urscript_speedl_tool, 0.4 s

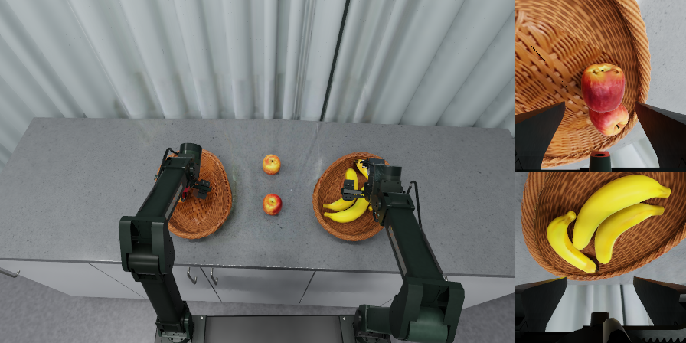R 314 824 469, 7 77 63, -99 0 11, 83. L -268 875 506, -35 89 29, -92 -39 7, 83. Camera 976, -2 84 55, 100 2 0

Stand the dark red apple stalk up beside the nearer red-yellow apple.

speedl(in_tool([0.000, 0.000, 0.000, 0.00, 0.00, 0.00]), a=5) # right
rq_move(1) # right
speedl(in_tool([-0.003, -0.002, 0.044, 0.00, 0.00, 0.00]), a=5) # left
rq_move(0) # left
